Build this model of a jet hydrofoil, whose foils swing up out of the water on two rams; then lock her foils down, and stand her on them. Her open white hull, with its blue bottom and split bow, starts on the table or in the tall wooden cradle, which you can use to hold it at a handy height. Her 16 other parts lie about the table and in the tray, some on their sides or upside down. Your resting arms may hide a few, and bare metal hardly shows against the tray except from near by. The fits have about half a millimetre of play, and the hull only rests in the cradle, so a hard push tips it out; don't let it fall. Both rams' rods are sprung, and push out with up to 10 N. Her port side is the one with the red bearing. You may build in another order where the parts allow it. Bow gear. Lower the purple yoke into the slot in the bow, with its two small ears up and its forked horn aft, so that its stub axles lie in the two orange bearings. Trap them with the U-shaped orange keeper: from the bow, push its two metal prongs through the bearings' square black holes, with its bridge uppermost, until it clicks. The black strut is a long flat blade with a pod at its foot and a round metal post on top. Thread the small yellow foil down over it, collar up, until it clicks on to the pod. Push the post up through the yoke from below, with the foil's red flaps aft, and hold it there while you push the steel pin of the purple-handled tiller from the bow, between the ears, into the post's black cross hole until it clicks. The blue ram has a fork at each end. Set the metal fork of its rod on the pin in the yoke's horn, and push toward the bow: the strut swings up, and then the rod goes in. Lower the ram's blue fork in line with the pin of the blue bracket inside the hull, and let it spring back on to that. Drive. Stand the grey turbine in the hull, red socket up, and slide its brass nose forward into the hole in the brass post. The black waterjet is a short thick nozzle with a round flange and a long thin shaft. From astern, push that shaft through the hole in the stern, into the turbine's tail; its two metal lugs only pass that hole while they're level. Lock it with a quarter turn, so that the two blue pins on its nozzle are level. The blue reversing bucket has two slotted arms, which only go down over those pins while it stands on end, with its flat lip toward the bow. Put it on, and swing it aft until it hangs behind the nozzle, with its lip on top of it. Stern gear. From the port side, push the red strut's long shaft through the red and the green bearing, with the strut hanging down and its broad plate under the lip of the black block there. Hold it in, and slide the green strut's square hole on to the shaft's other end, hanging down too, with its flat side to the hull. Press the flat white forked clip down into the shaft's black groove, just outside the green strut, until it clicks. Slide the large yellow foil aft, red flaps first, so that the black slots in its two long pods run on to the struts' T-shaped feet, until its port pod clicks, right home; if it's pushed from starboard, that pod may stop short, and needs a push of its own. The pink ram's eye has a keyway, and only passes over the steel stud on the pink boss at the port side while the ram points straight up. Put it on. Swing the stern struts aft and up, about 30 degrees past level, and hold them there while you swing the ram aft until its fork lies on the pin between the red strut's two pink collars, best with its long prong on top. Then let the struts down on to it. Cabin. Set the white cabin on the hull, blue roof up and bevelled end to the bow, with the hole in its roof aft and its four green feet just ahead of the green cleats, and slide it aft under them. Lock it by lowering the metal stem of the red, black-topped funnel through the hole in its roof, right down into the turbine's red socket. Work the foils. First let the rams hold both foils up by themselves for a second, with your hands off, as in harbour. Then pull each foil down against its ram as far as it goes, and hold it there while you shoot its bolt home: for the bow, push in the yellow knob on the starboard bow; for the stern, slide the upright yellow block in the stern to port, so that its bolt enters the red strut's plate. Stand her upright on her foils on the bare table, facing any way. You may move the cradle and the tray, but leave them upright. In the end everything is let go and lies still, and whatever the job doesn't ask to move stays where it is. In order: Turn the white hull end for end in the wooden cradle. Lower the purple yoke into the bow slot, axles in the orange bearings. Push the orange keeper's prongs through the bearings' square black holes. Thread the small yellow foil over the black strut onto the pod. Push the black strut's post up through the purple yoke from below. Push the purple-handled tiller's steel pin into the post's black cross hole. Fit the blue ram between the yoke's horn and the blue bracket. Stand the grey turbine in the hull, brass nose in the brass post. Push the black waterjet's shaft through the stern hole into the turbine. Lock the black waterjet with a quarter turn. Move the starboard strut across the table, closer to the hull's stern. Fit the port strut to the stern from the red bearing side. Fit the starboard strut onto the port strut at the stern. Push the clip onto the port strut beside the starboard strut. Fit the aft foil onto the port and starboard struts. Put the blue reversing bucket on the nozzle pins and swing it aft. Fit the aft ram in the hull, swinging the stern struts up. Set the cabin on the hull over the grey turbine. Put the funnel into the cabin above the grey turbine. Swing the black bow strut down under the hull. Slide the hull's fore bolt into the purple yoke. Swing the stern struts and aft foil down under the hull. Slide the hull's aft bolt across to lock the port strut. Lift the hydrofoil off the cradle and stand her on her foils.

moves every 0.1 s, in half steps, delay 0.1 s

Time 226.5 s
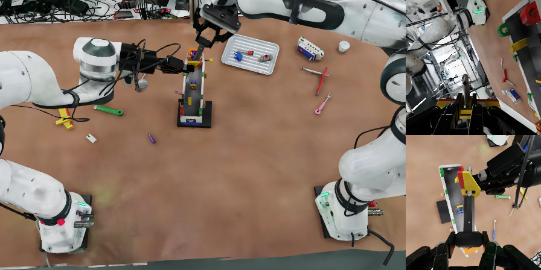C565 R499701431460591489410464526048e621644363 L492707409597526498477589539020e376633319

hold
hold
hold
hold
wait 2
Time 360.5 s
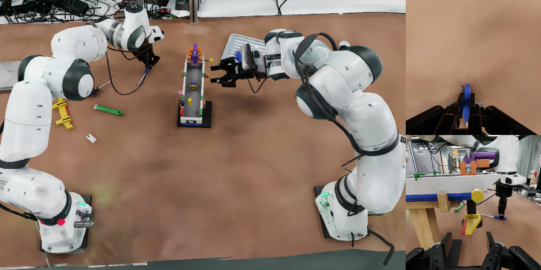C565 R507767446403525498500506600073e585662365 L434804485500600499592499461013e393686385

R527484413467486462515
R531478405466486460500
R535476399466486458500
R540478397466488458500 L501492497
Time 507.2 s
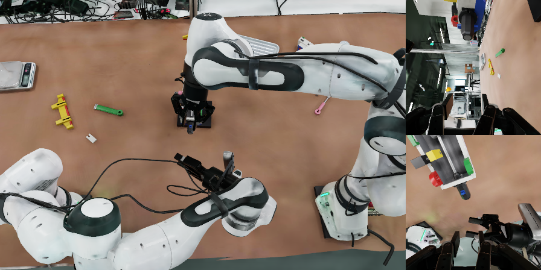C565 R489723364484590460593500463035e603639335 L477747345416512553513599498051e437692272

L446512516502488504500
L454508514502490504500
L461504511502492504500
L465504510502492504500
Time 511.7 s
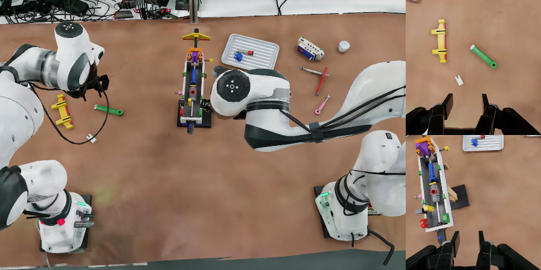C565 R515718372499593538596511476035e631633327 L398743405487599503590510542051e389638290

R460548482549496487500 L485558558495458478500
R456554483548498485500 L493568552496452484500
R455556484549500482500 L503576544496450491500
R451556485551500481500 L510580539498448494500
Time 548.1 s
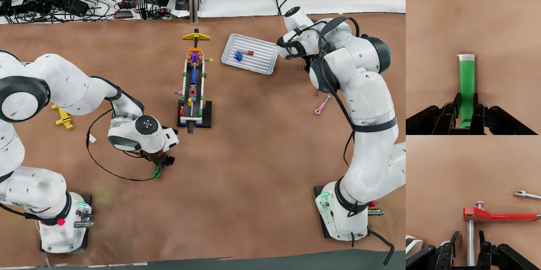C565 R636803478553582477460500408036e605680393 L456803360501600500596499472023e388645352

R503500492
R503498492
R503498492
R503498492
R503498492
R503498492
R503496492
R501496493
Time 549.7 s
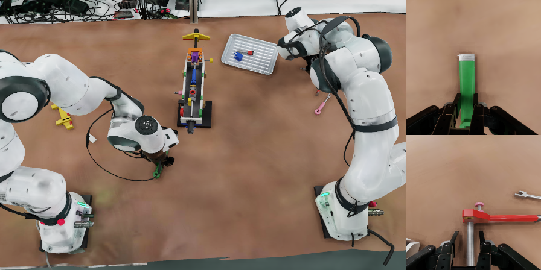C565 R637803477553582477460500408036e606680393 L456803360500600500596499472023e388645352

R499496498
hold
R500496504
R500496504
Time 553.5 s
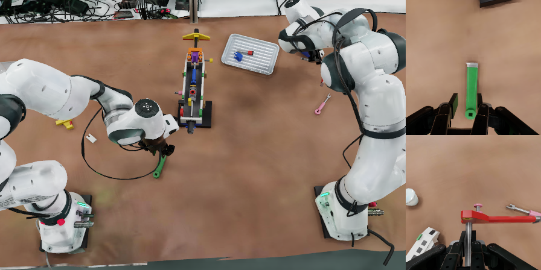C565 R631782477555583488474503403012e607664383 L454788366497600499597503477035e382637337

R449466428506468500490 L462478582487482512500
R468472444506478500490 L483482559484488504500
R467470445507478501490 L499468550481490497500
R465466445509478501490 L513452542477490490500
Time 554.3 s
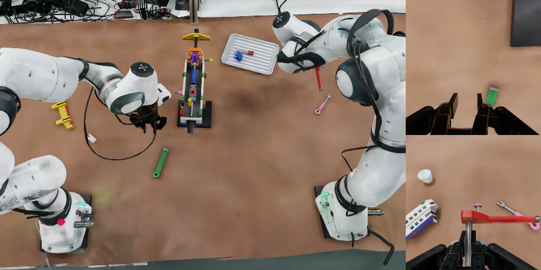C565 R617775465556582509506508400012e608649366 L447778386493599489600506493035e378637337

R458464446512476502490 L543416521481496475500
R467470451510482503490 L527430524489500483500
R465470447510482503490 L525428524493502483500e590492388
R464468448510478503490 L534424519494502479500e590494388
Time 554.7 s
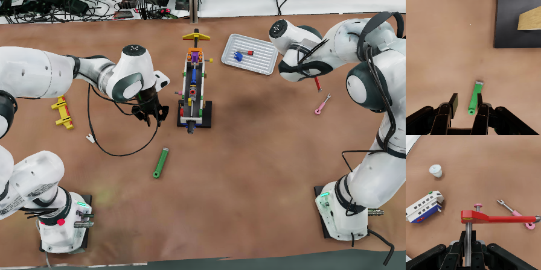C565 R611771460554582520519511402012e611644359 L453768389506598480600493497035e379636333

R457466446510474504490 L539414521496502476500
R467472451509482505490 L530428525502504484500
R464470448509482505490 L535420522502504480500
R461468447509480505490 L543414515498504473500
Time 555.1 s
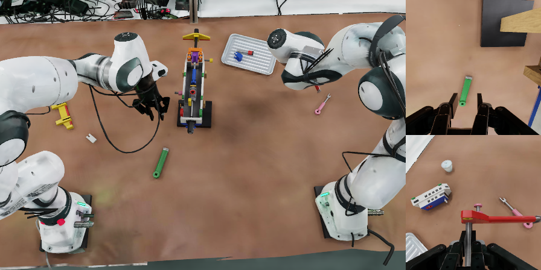C565 R605767456551581530533514406012e614640353 L457759391516596476599483498035e387635322

R454466445510476504490 L547404513495504465500
R465472452509482505490 L536422514495504472500
R462470449509480505490 L538418513496506469500
R460468449509478505490 L542414509495506467500
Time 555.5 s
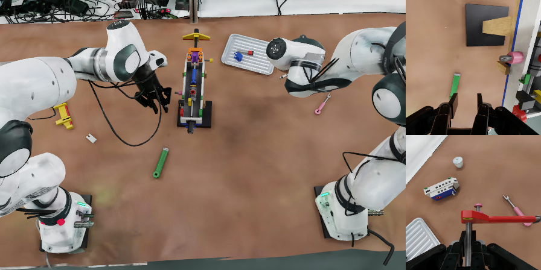C565 R598764451546580539545517412012e619637347 L462748393527593474596472498035e389635317

R454466445510474504490 L548402506495508461500
R466472453509482505490 L537420506498506468500
R464470450509482505490 L537416506498506468500
R460468449509478505490 L539412506499506466500
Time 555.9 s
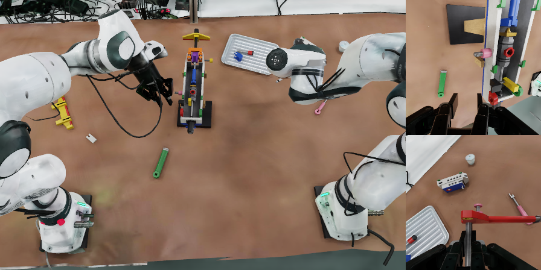C565 R592760446540578548557520420012e623635341 L467738394539587470591459498035e388635316

R455466447509474505490 L541400505498506462500
R448462441509472507490 L541392509498508458500
R447460439509470507490 L539386510499508455500
R450460441509470507490 L537390511499508455500
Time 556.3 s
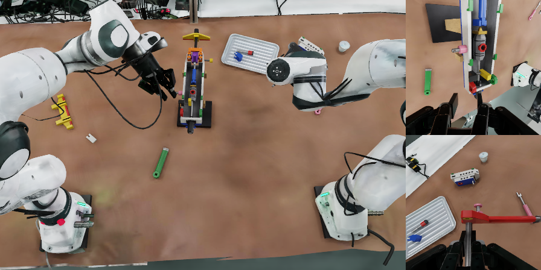C565 R584756441532577556568522431012e628634336 L472726394551580467584446498035e388635314

R450460441509468505490 L534388510499506455500
R449460439509468505490 L532388511499506455500
R451462442509468505490 L531392511500506457500
R448460441509466505490 L536392509501506454500
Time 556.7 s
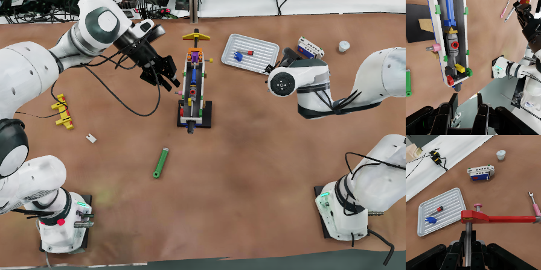C565 R575751434520574564579526445012e634633330 L477712395564568464572431498035e387634314

R445456438508464503490 L543392506500506452500
R454460445508468503490 L543406504500506457500
R451458442508464503490 L550444495502506469500
R445456440508460503490 L557478487502504478500
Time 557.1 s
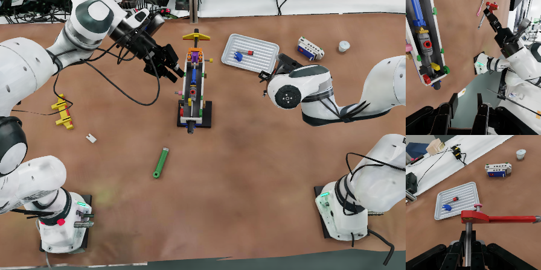C565 R566746428508571570587529461012e639633326 L482700395573556462560420497035e386634315

R455462447507466501490 L555494486501504482500
R451458444508466503490 L544498497502500484500
R446456442510462503490 L529496508502500484500
R454460450508468503490 L515492516501498487500
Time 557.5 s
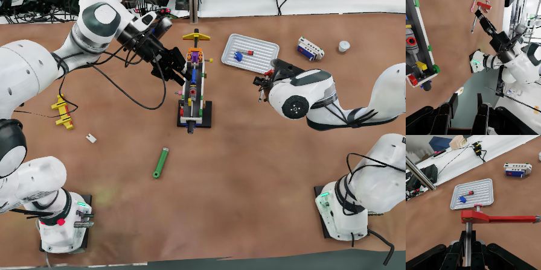C565 R557741421494568573593530480012e644634322 L487700391574554460558418496035e386634314

R452458446508466503490 L512490519501498487500
R447456444508462503490 L512490519501498487500
R454460450507468501490 L512490519501498487500
R450458447508466503490e534508477 L511490517503498486500
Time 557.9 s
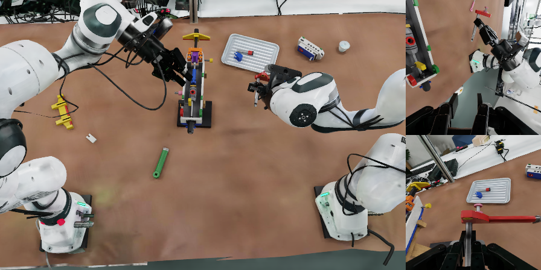C565 R549737414480565573595531498012e648634320 L488700391574554460557418496035e386634315

R445454445510462503490e532508478 L511488517503498486500
R454460452508468503490 L511488517503498486500
R453456454508466503490 L511488517503498486500
R448452452510464503490 L511488517501498487500
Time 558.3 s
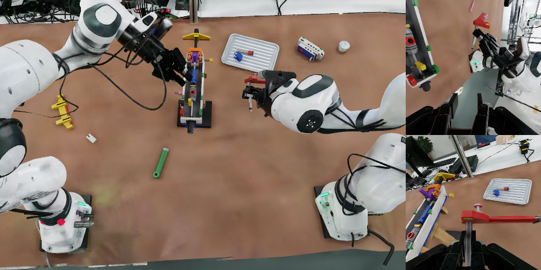C565 R540732407467562571594530517012e650635318 L488700391574554460557418496035e386634315

R455456458508468503490 L511488517501498487500
R445450455508466503490 L511488517501498487500
R437446452510464504490 L511488517501498487500
R442450459509468505490 L511488517501498487500
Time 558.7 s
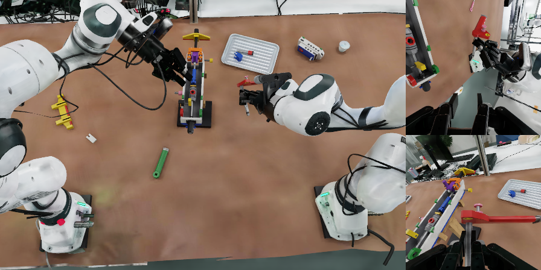C565 R533728400455560566589529535012e652635317 L488700391574553460557418496035e386634315

R437448457509466505490 L509492516502498488500
R432446454509464505490 L505494511501498493500
R441452461506468504490 L503498507
R434452460506466504490 L502498504
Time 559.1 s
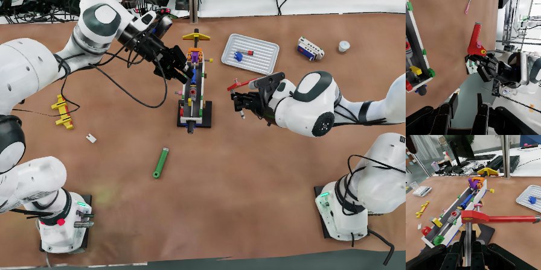C565 R525722393443557559581527552012e652635318 L489699393577550460553415496035e385634316

R429454458506462504490 L501496502
R436462466505468502490 L501496502
R429464464503466503490 L501496502
R421466459503464503490
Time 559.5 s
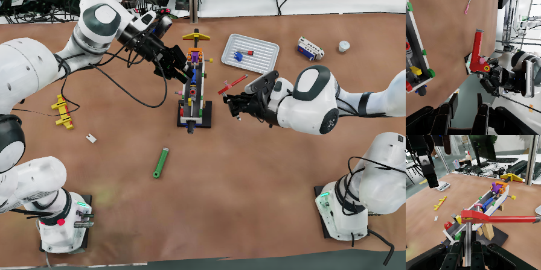C565 R518716386432553551569523568012e652635320 L489699393577550460553415497035e385634317

R425472466499470503490
R421470465499470503490
R424472466499470503490
R428472467499472503490
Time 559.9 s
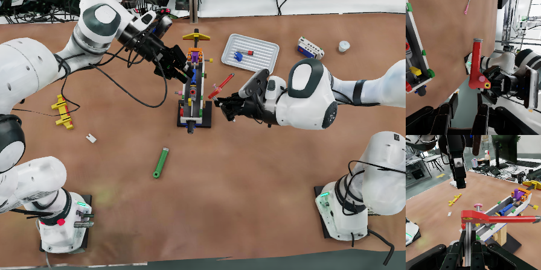C565 R510711380424551540556519581012e650635325 L489699393577550461553415497035e385634317

R441478477497480503490
R447482481496484502490
R452486483496486502490
R456486483494488502490
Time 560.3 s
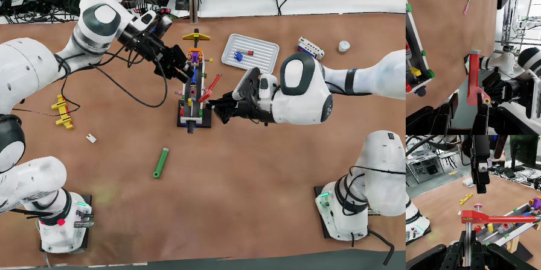C565 R504708375420550532545517588012e647634331 L489699393578549461552415496035e385634317

R458486487494488502490
R462488487494490502490
R463488489494492502490
R466490490494494502490
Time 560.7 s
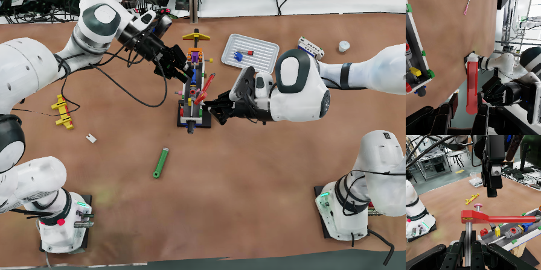C565 R500706373418550527539516591012e645634334 L489699393578549461552415496035e385634317

R466490490494494500490
R468492491494494500490
R472494496494498500490
R476496499494500500490
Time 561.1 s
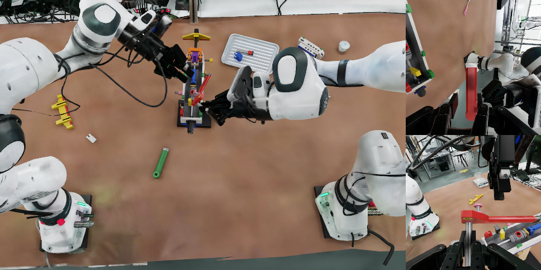C565 R498705371416550524535515592012e644634336 L489698393578549461552415496035e385634317

R481498501494502500490
R481498501494502500490
R483498500494502500490
R483498500494502500490
R483498500494502500490
R481498501494502502490
R481498501494502502490
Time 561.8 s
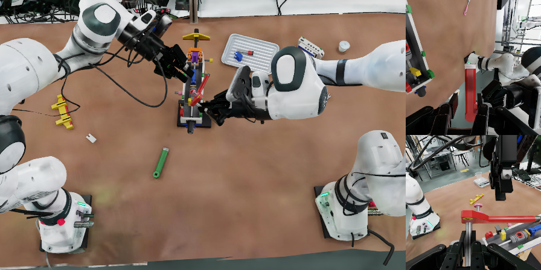C565 R498705371416550523535515593012e644634336 L489698393578550461552415496035e385634316

R483498500494502502490
R486498502
R486498503
R488498503
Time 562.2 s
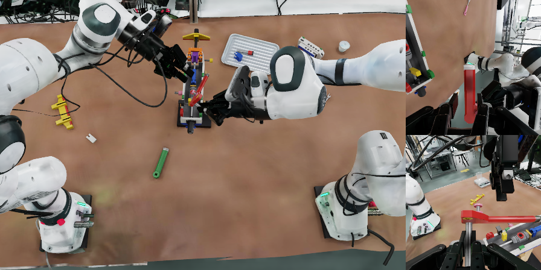C565 R497705371416550523535516593012e643634336 L489698393578550461553415496035e385634316

R488498503
R487500501
R487500501
R488500503
R488498503
R488498503
R488498503
R488498503
R488498503
R488498503
R488498503
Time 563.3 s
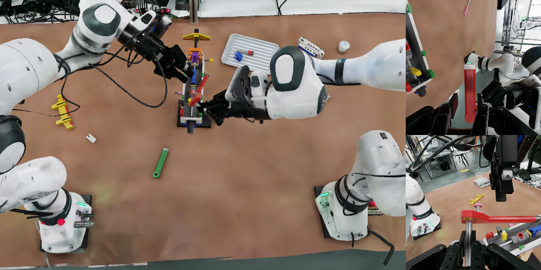C565 R497705371416550523535516592012e643634337 L489698393577550461553415496035e385634316

R488498503
R490500502
R494500500
hold
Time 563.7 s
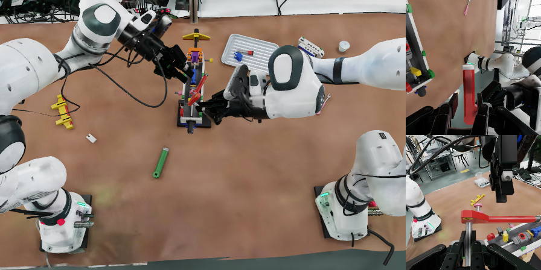C565 R496705371416550522535518592012e642634337 L489698393578550461553415496035e385634316

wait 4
L515510494
L528520489497500499500
L529520491
L533524491
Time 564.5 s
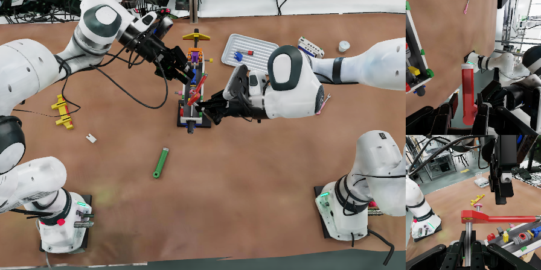C565 R496705372416550523535518592012e642634337 L490699392577550460553415496035e385634316

L535522495
L534520499
L534518499
L530516501
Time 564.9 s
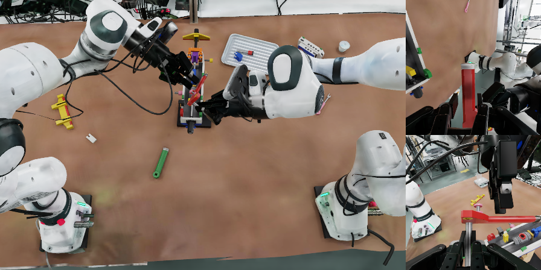C565 R496705372416550523535518592012e642634337 L493702390577550461553415496035e386634316

L529514501
L526512505
L526512505
L527512502
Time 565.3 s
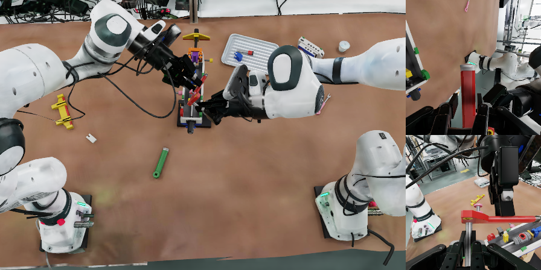C565 R496705372416550523535518592012e642634337 L496704388577550461553416496035e386634316

L525510503
L521508504
L517504506
L515502509
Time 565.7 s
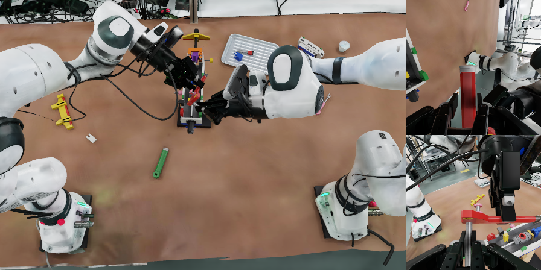C565 R496705371416550522535518592012e642634337 L497705388577550461553416496035e386634317

L515502509
L515502509
L515502509
L514502507
L514502507
L514500507
L511500506
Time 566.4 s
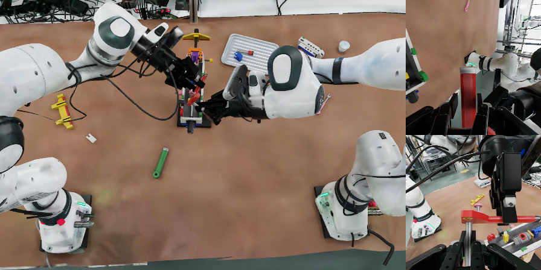C565 R495704371416550523535518592012e642634337 L498705388577550461553415497035e385634318

L511498506
L511498506
L511498506
L511498506
L511498506
L511498506
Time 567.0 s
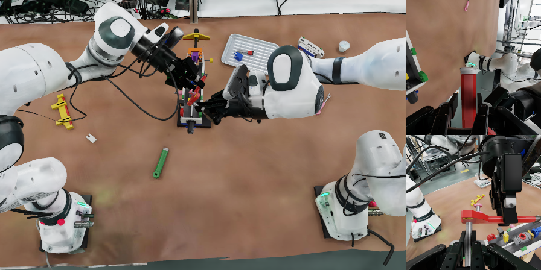C565 R495704371416550523535518592012e642634337 L498705388577550461553415497035e385634318

L509496505
L506494504
L502494506
L502496504
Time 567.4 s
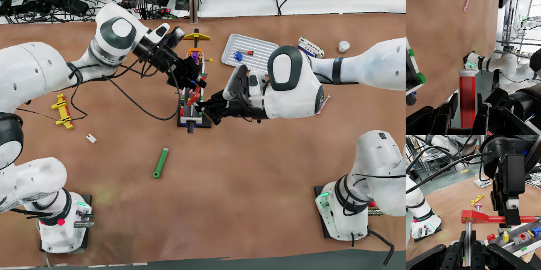C565 R495704371416550523535518592012e642634337 L499705388578549461552415497035e385634320

hold
hold
hold
hold
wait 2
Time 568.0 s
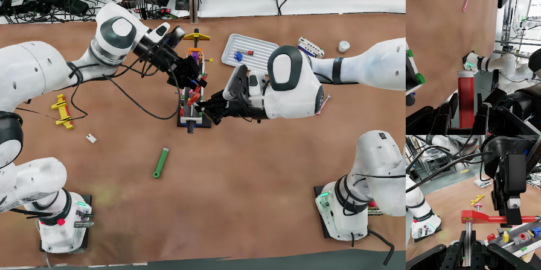C565 R495704371416550523535518592012e642634337 L499705389578549461552415498035e385634320

hold
hold
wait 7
L497502499501500502464
L497502499501500502464
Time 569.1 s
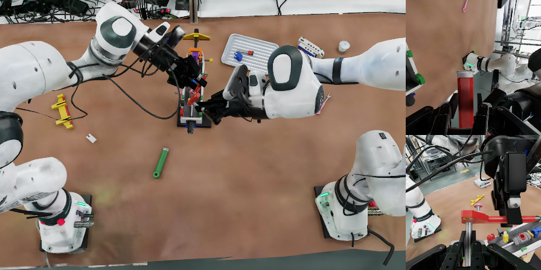C565 R495704372416550523535518592012e642634337 L499705389578549461552415497035e385634320

L497502499501500502465
L499500498498500501475
L499500498498500501475
L499500498498500501475
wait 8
R500502500499500498514
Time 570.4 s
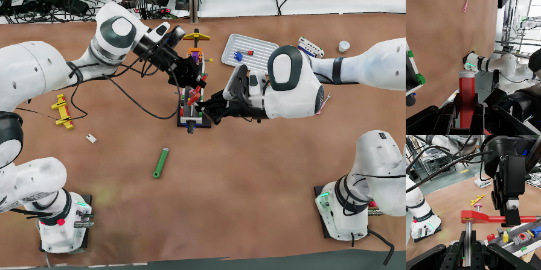C565 R495704372416550523535518592012e642634337 L499705389578549461552415497024e385634320

R500502500500500500512
R500502500499500498512
hold
hold
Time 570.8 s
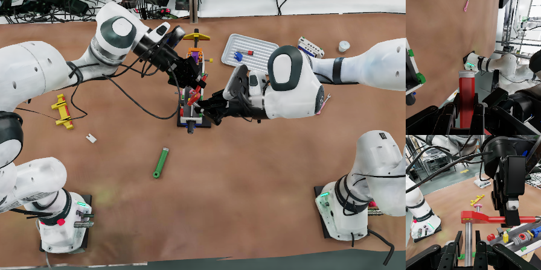C565 R496704372416549523536518592024e642634337 L499705389578549461553415498024e385634320

hold
R499504498
R499504498
R499504498
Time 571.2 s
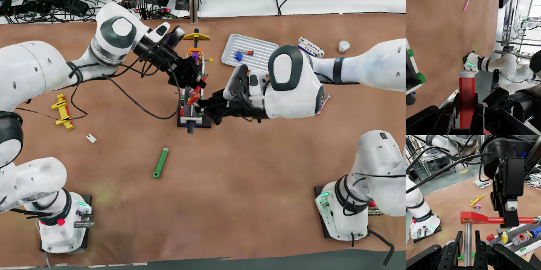C565 R496704372416549523536517592024e642634336 L499705389578549460553415498024e385634320

R498504496
R498504496
R499506498
R497506499
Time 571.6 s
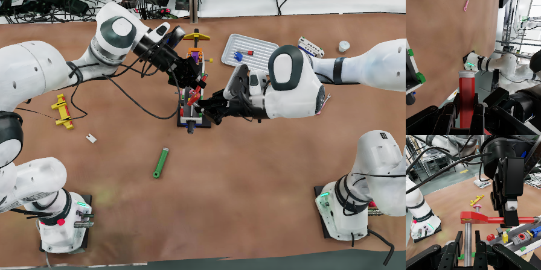C565 R496704372416549523536518592024e642634336 L499705389578549460553415498024e385634320

R517494495
R533484491
R546478490
R540480492
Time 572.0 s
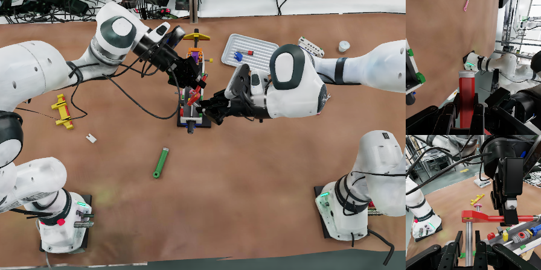C565 R497703371417551523536518591024e642634334 L499705389578549460553415498024e385634320

R542478492
R541476490
R540476488
R539476489
